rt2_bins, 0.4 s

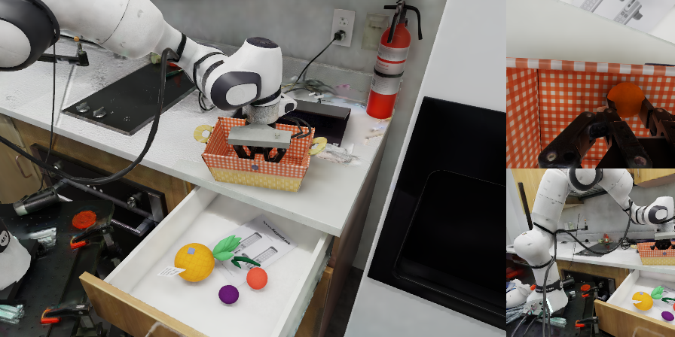R 625 200 217, 0 0 -100, -98 21 0, 31. Camera 555 -570 836, 5 78 -62, 100 -7 0

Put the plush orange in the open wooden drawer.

0 125 122 198 128 128 128 255
